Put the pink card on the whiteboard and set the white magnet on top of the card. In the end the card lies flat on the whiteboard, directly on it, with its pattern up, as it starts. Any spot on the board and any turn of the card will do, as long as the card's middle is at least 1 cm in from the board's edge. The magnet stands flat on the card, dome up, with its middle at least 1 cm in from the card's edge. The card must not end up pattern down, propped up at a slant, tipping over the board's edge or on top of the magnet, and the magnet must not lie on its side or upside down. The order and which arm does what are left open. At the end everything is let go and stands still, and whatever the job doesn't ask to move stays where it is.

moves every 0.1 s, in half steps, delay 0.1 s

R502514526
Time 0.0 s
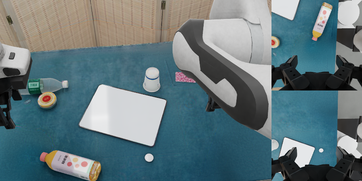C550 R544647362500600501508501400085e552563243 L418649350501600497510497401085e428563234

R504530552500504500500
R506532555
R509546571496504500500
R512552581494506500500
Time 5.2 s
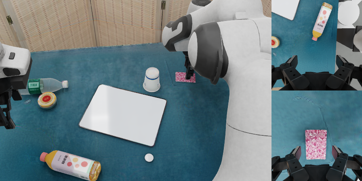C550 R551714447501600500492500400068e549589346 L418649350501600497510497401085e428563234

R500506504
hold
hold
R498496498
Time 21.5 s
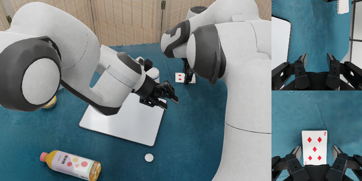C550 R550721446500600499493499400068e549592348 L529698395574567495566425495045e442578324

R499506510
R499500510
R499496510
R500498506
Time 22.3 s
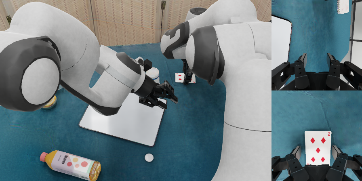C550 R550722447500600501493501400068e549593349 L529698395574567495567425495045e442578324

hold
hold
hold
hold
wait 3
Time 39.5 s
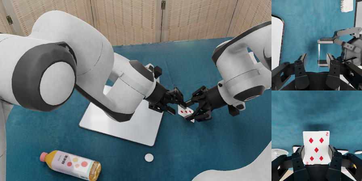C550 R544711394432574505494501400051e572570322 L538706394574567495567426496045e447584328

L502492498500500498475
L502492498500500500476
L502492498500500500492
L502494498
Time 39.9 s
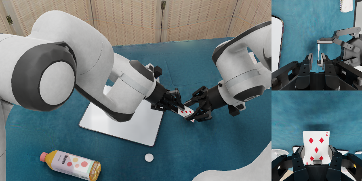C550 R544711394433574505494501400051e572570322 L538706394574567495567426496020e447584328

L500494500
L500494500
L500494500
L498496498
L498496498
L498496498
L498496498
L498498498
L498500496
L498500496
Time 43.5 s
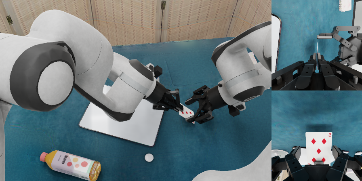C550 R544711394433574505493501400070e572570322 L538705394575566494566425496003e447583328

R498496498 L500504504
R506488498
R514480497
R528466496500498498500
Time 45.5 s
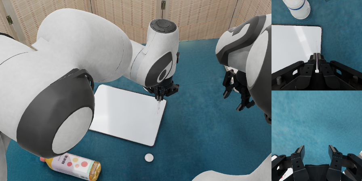C550 R581688388492600497559502419049e555557298 L515693397498600510596505474003e458572307

R509500485507482484500 L411504487510504553497
R505502488505490492500 L413506487510504553497
R507504492502494494500 L415510488510504553497
R506506494502496496500 L421514490512504553497
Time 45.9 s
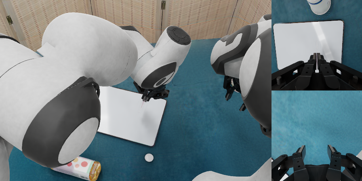C550 R581687387498600499564500423049e553556296 L504693397475596516591529471003e461572304

R504508494502496496500 L426520492512504553497
R502506494 L434532495514504553497
R502504494 L440540497514504553497
R502502496 L458534499511500541497
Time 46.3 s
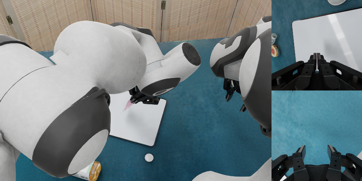C550 R582688386499600499565500424049e553556296 L494694395453585523580552470003e465573302

L466536501511500539497
L471530506511502539497
L475524510511502537497
L479520512510500529497
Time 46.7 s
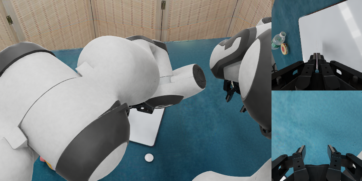C550 R582688386500600500566500424049e553556295 L489700394439574527568567470003e471577302

L481518513507498519497
L481514515505498512497
L479510514505496508497
L481506513506498506497
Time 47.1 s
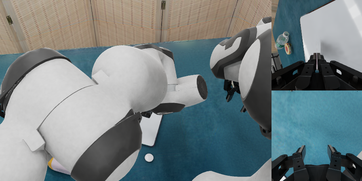C550 R582688386500600500565500424049e552556295 L487703394434569529563572471003e474581303

L487508511506498506497
L491514509504498504497
L493514508504498504497
L493514508
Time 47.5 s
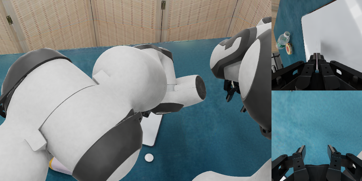C550 R582688386500600500565500424049e552556295 L486703394433568529562573471003e475581303

L493512508
L495510508
L495508508
L497508510
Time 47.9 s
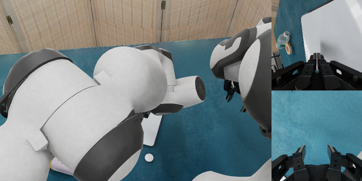C550 R582688386500600500565500424049e552556295 L485704394433568529562573471003e475581303

L497508508
L499506508
L500502506
L502500504
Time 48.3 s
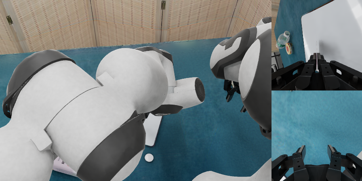C550 R582688386500600500565500424049e552556295 L485705395432567529561574473003e476582304

hold
L502496500
L500496498
L498498498
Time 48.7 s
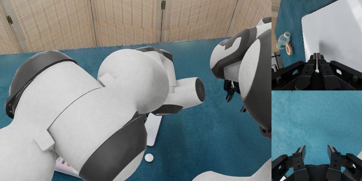C550 R582688386500600500566500424049e552556295 L485705396432567530561574473003e476583304

L498498496
L498498496
L498498496
L498498496
L498498496
L498504496
L498510498
L498514498
L498518498
L498516498
L500514498
L502510498500500498540
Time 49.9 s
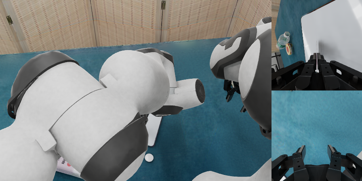C550 R582688386500600500566500424049e552556295 L485706395431566530561575473003e477584304

L502508500500500498540
L502508500500500498540
L502508498500500498540
L500508498500500498540
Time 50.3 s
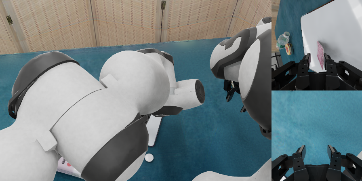C550 R582688386500600500566500424049e552556295 L485706395432567530561575473042e477584304

L500506498500500500540
L500502498500500500531
L500500498498500500518
L500500498498500500506
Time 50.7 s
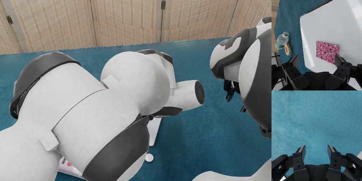C550 R582688386500600500566500424049e552556295 L485707395432567530561575473082e477584304

hold
hold
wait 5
L506496496
L515494493
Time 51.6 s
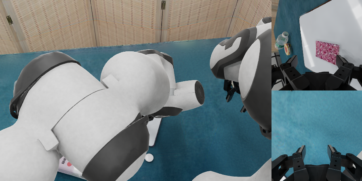C550 R582688386500600500566500424049e552556295 L485708395432567530561574473085e477584304

L521492492
L523490492
L523488492
L523486492
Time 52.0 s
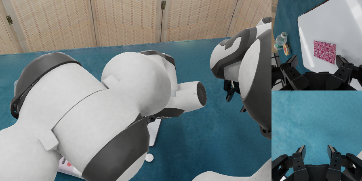C550 R582688386500600500566500424049e552556295 L487708394432567530561574472085e477584304

L523486490
L521486490
L517488489
L511490491
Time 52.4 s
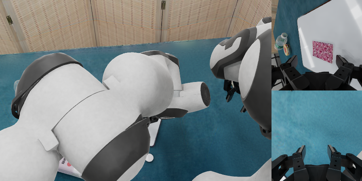C550 R582688386500600500566500424049e552556295 L489707394433567531561574472085e478584304

L509492493
L507492492
L507492492
L507492492
L506492494
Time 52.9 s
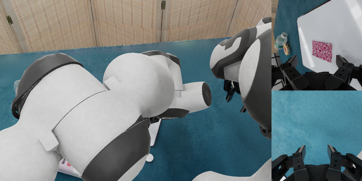C550 R582688386500600500566500424049e553556295 L490707393432567530561574472085e478584304

L504494498
hold
L496498502
L496500504
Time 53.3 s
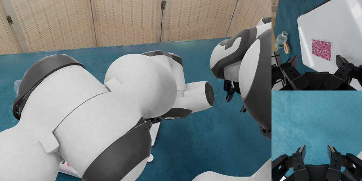C550 R582688386500600500566500424049e553556295 L491706392432567530561574473085e478584303

L496500502
hold
hold
hold
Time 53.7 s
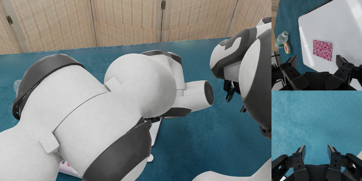C550 R582688386500600500566500424049e553556295 L491706393432567530561574473085e478584303

hold
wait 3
L498474498495500488500
L498444494492500477500
L498440494492500475500
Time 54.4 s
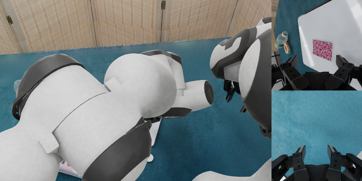C550 R582688386500600500566500424049e553556295 L491705393432568529562574472085e477583303

L481422487490500471500
L466416477488500469500
L456414473486500467500
L464436473490500473500
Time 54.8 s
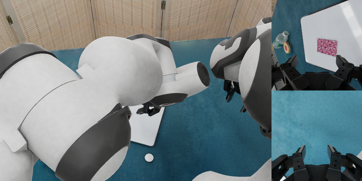C550 R582688386500600500566500424049e553556295 L489695393440576525569565469085e469575301

L452444470490502473500
L442452466490502473500
L431454463490502469500
L446464470494502475500
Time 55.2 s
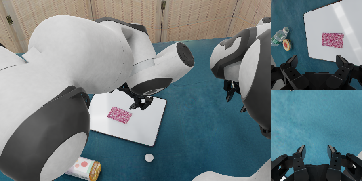C550 R582688386500600500566500424049e553556295 L482686390449583521576555466085e457566297

R481504493 L440464467492502473500
R461506483 L435466463492502471500
R444510474 L425468460490502469500
R452510472 L440474467494500475500
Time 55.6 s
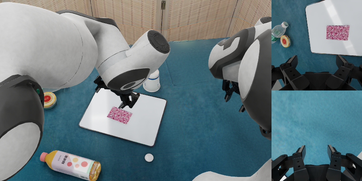C550 R580688386500600499566500425049e552556295 L472682387458589516582545464085e445561293

R439510461 L436472467494500473500
R429508455 L436470465494502473500
R414508449506504498500 L428468465494502469500
R429502455506504498500 L442472470496502476500
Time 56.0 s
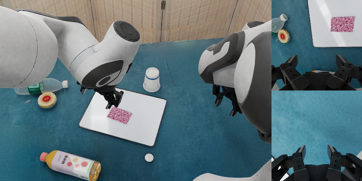C550 R570692383498600497567499426049e550556295 L461678383469595510587533462085e432557287

R430500451508506497500 L438470469496502474500
R430500447508506497500 L436468465496502472500
R422502444508506497500 L430466465494502469500
R438500451508506497500 L444472472498500476500
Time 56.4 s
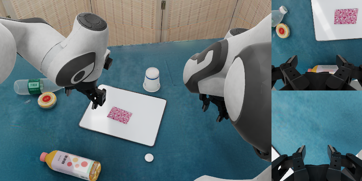C550 R560693379498600497567499426049e547556292 L452676380478597506589522461085e423556282

R438500449508506497500 L440470469498500476500
R436502449508506497500 L438468467496500474500
R428506444506506496500 L428466465494502471500
R443502452506506496500 L442470470496500478500
